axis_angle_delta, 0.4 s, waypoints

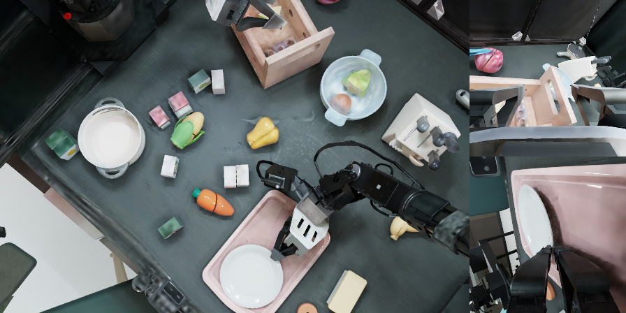R -130 -89 25, -82 6 -57, 57 -5 -82, 1. L 162 177 162, 50 -76 -41, -57 -65 51, 63. Camera -107 17 731, 9 9 -99, 66 -75 -1

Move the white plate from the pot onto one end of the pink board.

right position: -0.1 -0.2 -0.7; rotation: -0.83 -0.20 -0.52 0.4; gripper: 0.0
left position: 0.0 0.0 0.0
